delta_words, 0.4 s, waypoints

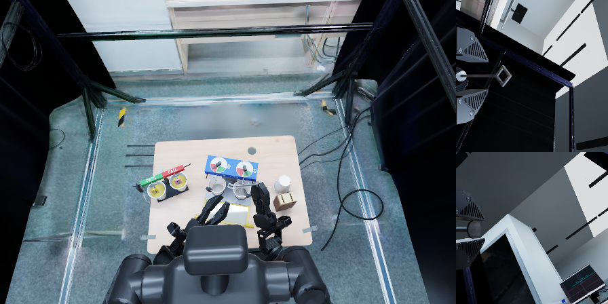R 113 1042 337, -20 -54 82, -62 72 32, 25. L -27 999 262, 65 -33 68, 54 -42 -72, 39. Camera 1379, -1 91 42, 100 1 0

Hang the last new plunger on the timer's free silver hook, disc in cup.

R right 0 tipaway 0 close 12 L right 51 up 14 away 44 tipaway 1 cw 1 open 1
